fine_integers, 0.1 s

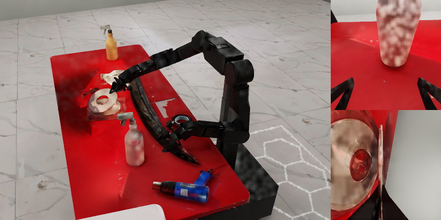R 569 -365 86, 82 44 -37, 32 17 93, 3. L 441 238 91, 93 1 -38, 0 -100 -3, 99. Camera 875 1481 1208, -29 -77 -56, -94 35 0
56861,-36503,8627,11330,18889,12858,271,44150,23759,9140,-25855,218,-17381,9922

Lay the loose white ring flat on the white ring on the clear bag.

56484,-36500,8191,11446,18876,12788,0,44150,23759,9140,-25855,218,-17381,9897
